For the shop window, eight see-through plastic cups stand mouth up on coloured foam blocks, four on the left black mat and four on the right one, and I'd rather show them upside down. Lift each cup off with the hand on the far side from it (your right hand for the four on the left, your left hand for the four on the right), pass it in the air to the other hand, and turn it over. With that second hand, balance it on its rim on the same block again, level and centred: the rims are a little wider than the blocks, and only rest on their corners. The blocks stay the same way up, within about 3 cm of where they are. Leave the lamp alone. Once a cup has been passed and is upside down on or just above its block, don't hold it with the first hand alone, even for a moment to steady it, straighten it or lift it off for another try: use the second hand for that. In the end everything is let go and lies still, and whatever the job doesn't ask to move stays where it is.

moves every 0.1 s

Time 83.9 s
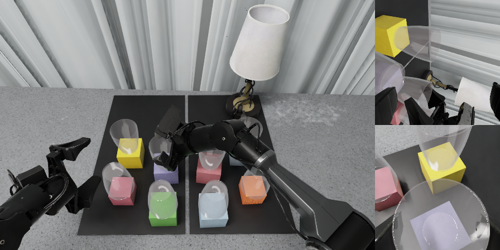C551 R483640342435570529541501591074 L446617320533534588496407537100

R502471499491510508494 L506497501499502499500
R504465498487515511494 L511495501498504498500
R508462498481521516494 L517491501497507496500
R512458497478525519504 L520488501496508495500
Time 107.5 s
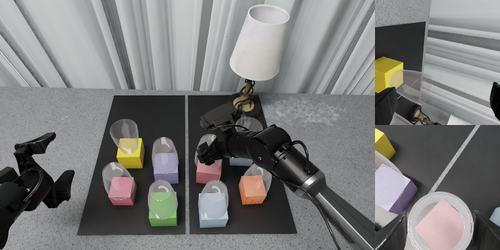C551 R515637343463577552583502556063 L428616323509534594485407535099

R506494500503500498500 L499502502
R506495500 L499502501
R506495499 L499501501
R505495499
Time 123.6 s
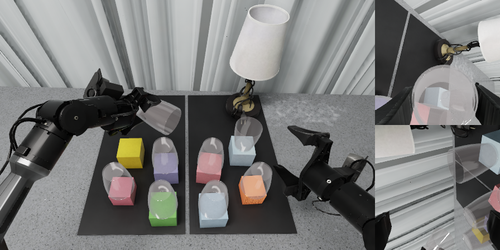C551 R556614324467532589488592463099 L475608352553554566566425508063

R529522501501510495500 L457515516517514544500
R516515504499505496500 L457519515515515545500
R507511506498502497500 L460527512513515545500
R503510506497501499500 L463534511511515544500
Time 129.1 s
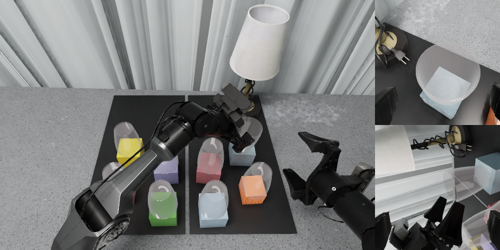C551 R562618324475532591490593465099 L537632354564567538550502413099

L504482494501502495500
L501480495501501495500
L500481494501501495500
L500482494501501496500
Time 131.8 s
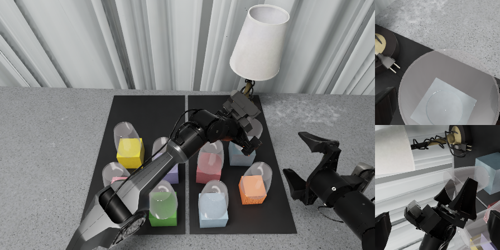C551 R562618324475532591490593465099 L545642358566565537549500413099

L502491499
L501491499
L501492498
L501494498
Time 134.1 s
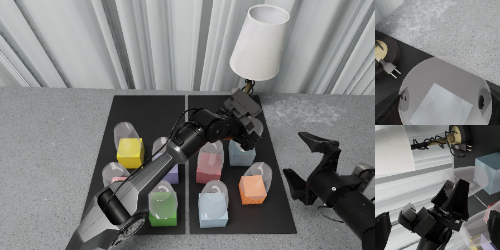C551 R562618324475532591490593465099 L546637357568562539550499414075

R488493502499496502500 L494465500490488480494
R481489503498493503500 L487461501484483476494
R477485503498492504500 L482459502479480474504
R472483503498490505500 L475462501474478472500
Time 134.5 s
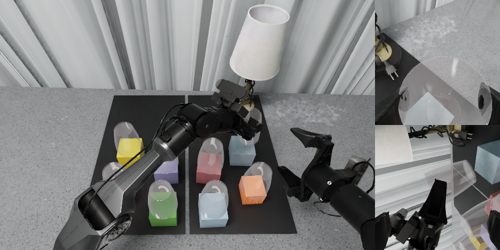C551 R556616325468534588491592462099 L542625357574551543562472427075

R468481503498489505500 L471464500471477472500
R463480502497488506500 L467469497469477472500
R460479501496487506500 L465473496469477472500
R457480500496486507500 L462478493468477473500
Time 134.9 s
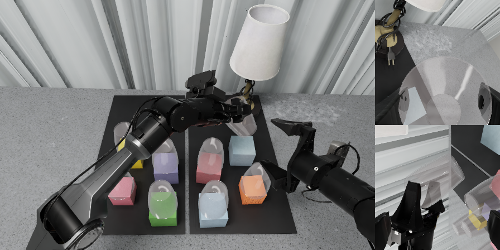C551 R545611327455536581493589456099 L530614355576544549564435460075

R455481499495485506500 L460482492468477473500
R455480497496486506500 L458488489467477474500
R455482497496486506500 L458492488467477474500
R458485497496488506500 L457498486466477474500
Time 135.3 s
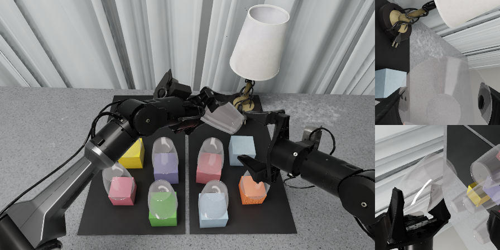C551 R530607328441539571497587450099 L515606349573540555547412501075

R461487498497489505500 L456504485466477474500
R466490499498492505500 L459510484468478475500
R469491499498493505500 L463514485470480477500
R475493501499495505500 L471517489474483480500
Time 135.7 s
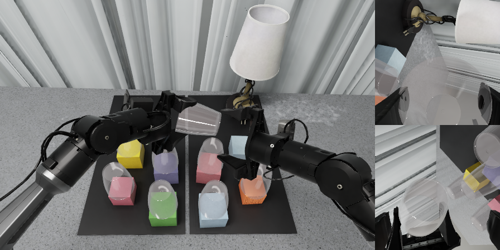C551 R519608329434541563500584446099 L499604341570538561519408535075

R480492503501497504500 L476520492477485483500
R488489501502499504500 L488519499483490489500
R494486499503500504500 L498518505488494494500
R499485497504500504500 L504517509492497498500
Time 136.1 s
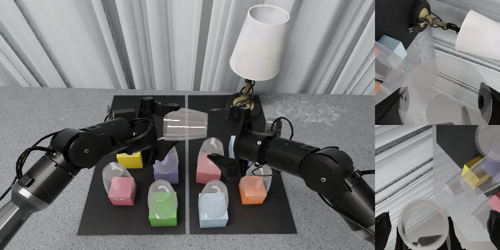C551 R514609331432542561501583444099 L493605337568537563505412547075

R501485496504500503500 L506518510493498499500
R501486496504500503500 L506518511494498499500
R501486495503500503500 L506518510494498500500
R501487495503500503500 L505517510494499500500
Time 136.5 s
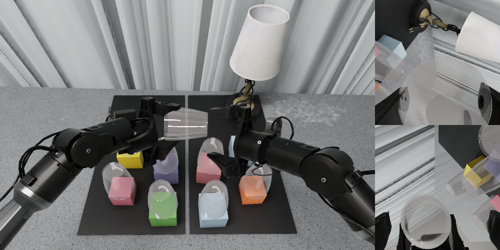C551 R514608331432540561500584445099 L494606338568538563503413549075

R501489496502500502500 L505514507495499500500
R500492497 L503509504
R500496498 L501503501
hold
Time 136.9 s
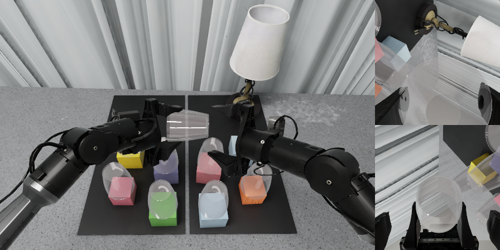C551 R514605330432538562499585447099 L495609339567540562503415552075

hold
hold
hold
R494505507500500500495
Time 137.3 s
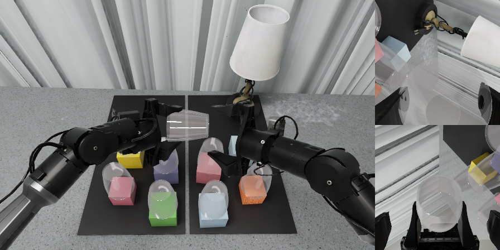C551 R514605330432538562498584446098 L495609339567540562503415552075

R487508514500500500495
R481512520500500500492
R479515523500500500492
R482513521500500499492
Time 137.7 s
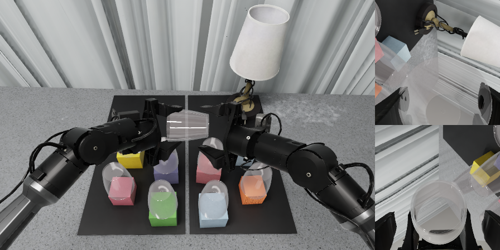C551 R508609335431538562498584446087 L495609339567540562503415552075

R486510517501500499492
R492505510501500499492
R497502506501501499492
R500500503501501499492
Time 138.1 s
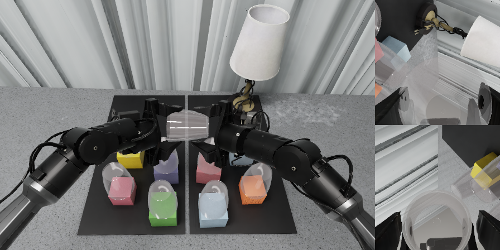C551 R505611338431538561498584446075 L495609339567540562503415552075

R501499503501501500492
R501500502501500500492
R501500502501500499492
R500501501501500499492
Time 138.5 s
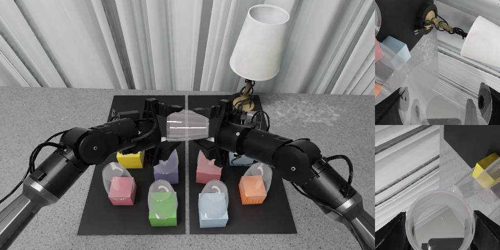C551 R505610338431537562498584446065 L495609339567540562503415552075

R500502500500500499492
R500501500500500499495
R500501501500500499495
R500501501500500499506
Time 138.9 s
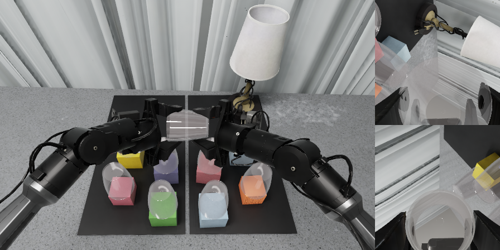C551 R505610338431537562498584446065 L494609339567540562503415552075

hold
hold
L500500500500500500526
L500500500500500500526
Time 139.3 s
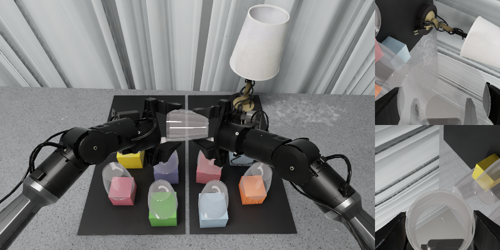C551 R505611339431538562498584446065 L494609339567540562502415552091

L492496494500500500515
R500499498 L484491487
R505497502504498496500 L471488479500499501500
R509497507507497491500 L462489473500499502500
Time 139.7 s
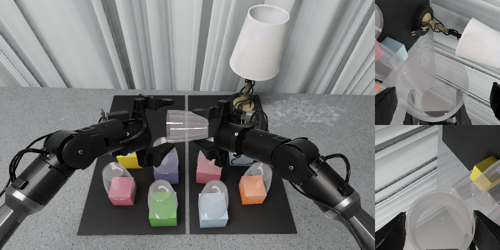C551 R506611339432539562502586448065 L488605336566538565500414551099

R516496513510495485500 L450498472501495504500
R521496518512495480500 L441507473502491505500
R528499521515492473500 L436520478503486506500
R533502523518491468500 L434529482504483508500
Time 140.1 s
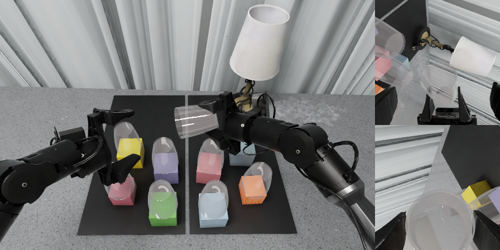C551 R512610345437546563527589463065 L468604326556536574496411546099

R539505523519489464500 L439535487505483509500
R542508523518488461500 L445536492505483509500
R544511521517487460500 L456533495504486508500
R544514519516486459500 L463531498503487508500
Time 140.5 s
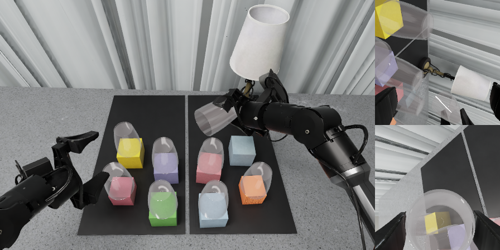C551 R526613353449557564567573488065 L451613320539534586494408539099

R543519516514485459500 L478522501501492506500
R542521514513485458500 L489515505500496505500
R539526512511486459500 L496510507498499503500
R536529510510486460500 L498509507
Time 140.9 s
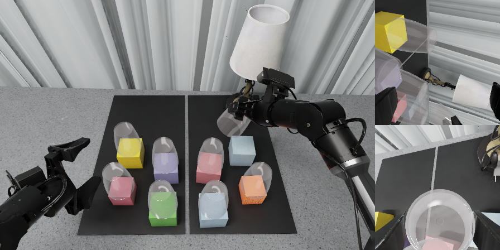C551 R538619358465567566593536513065 L447616319534533588495407536099

R528535506508487465500 L499509507498500502500
R522538505507488470500 L500509507497500502500
R513535503506492479500 L500509506
R507528500506494487500 L500506504
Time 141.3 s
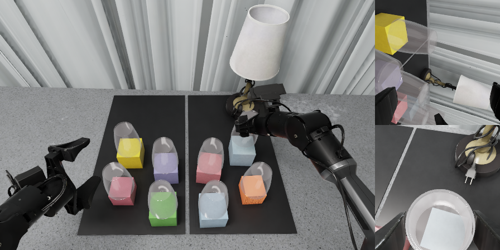C551 R544633359478573565596505527065 L446616319534533588496407537099

R504514499505497494500 L499504504
R503502499504499497500 L499503503
R502495499503500499500 L500502502
R502494499
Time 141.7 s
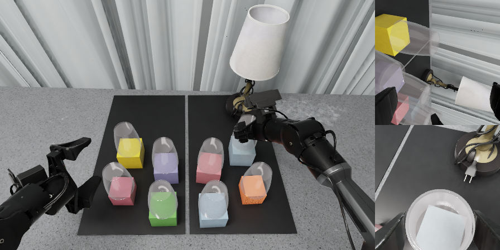C551 R544636359479572566596501529065 L446617320533534588496408538099

R503494498
R503494498
R502496499
hold
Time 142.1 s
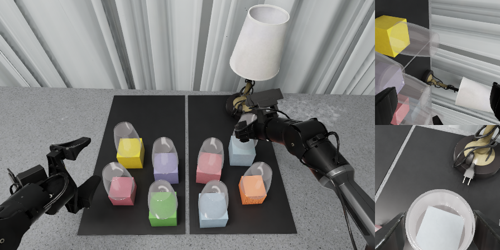C551 R545635359479571567596500529065 L446617320533535588497407538099

hold
hold
hold
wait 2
R500504500
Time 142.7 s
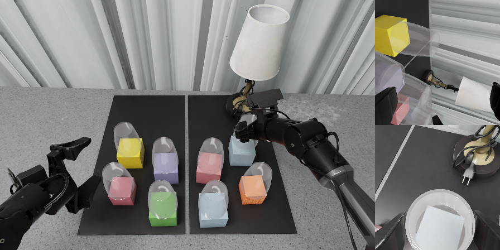C551 R545635359479571567596500529065 L446617320533535588496407538099

R500509500499500501500
R500512500
R499514500
R499512500
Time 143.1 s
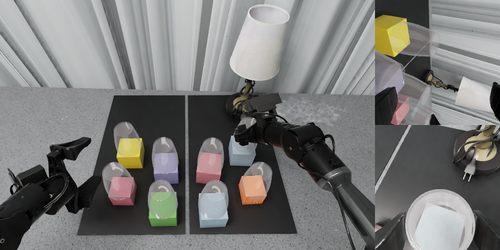C551 R545639359480571567596500529065 L446617320533535588496407538099

R499510500
R499506501
R499504501
R499502500
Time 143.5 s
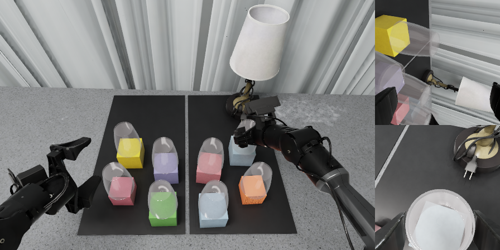C551 R545641359479571567596500529065 L446617320533535588496407538099

R499502500
hold
hold
hold
R499500500499499501535
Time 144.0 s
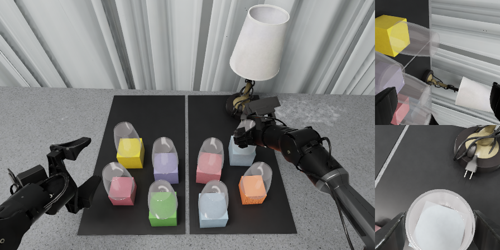C551 R545641359479571567596500529071 L446617320533535588496407538099

R499500500499499501535
R501492497499500501521
R503483494
R506471488
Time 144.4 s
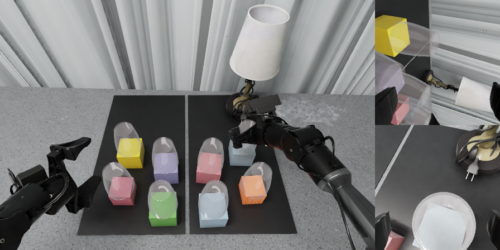C551 R544638358478571567595501530099 L446617320533535588496407538099

R508464483
R510457476
R511454470
R512456466
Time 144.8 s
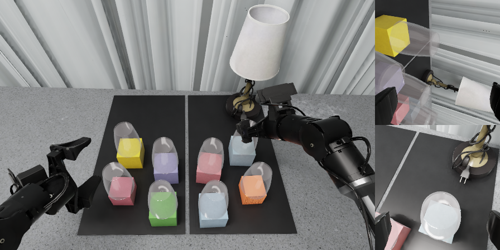C551 R547622351478569568595501530099 L446617320533535588496407538099

R512460465497500499500
R510469469497500499500
R509477473496500499500
R506490483496500499500
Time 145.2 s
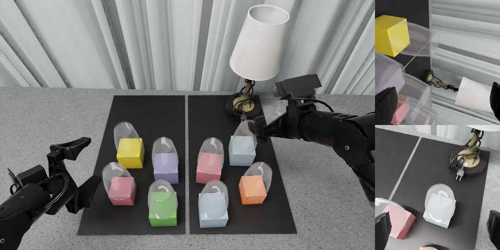C551 R550609342478569569595501530099 L446617320533535588496407538099

R504500492496500499500
R501505498496500499500
R501506500497500499500
R500506501497500499500
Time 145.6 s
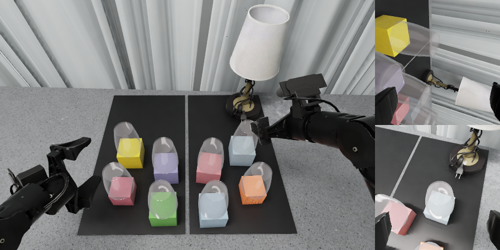C551 R551608340478569568595501530099 L446617320533535588496407538099

R500506501497500499500
R500506501497500499500
R500505502
R500504502
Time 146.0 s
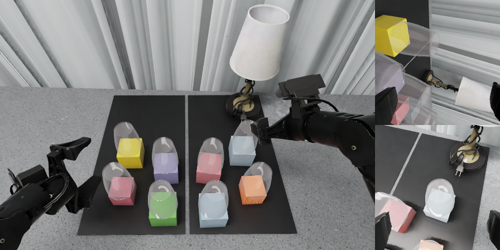C551 R551609340478571567595501530099 L446617320533535588496407538099

R500503501
hold
hold
hold
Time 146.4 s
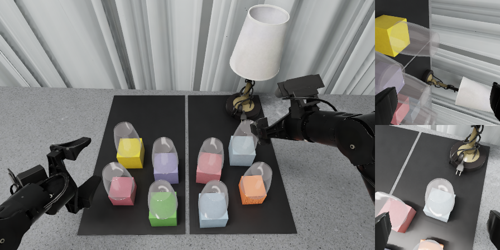C551 R551609340478571567595501530099 L446617320533535588496407538099

hold
hold
hold
hold
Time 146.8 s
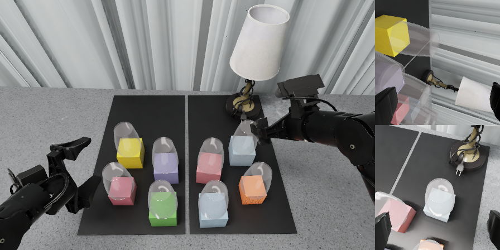C551 R551609340478571567595501530099 L446617320533535588496407538099

hold
hold
hold
hold
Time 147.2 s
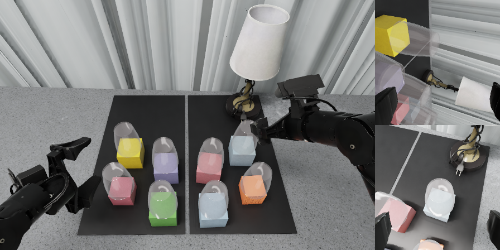C551 R551609340478571567595501530099 L446617320533535588496407538099

done
